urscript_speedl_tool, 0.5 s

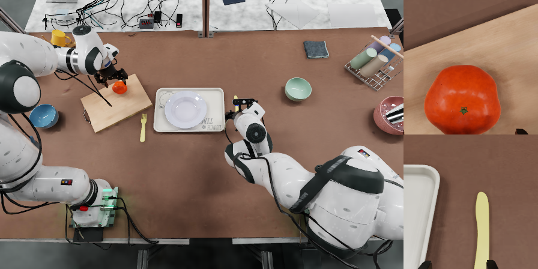R 160 955 484, -5 77 64, 100 1 6, 49. L -460 947 643, -1 100 -1, 98 1 18, 90. Camera 1040, -1 93 36, 100 1 0

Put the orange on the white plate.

speedl(in_tool([-0.002, -0.069, -0.122, 0.31, 0.02, -0.40]), a=5) # right
rq_move(61) # right
speedl(in_tool([-0.001, 0.000, 0.056, 0.00, 0.00, 0.00]), a=5) # left
rq_move(0) # left
